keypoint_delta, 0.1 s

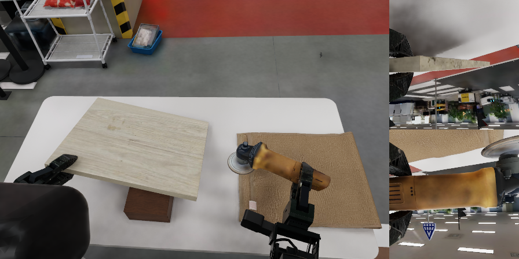R 248 724 386, 30 7 95, 8 -100 5, 48. L -388 702 422, 46 37 81, 27 -92 27, 18. Camera 886, -5 80 59, 100 7 0

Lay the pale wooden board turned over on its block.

R515509496512455500504536496 L503521481491510499503477508
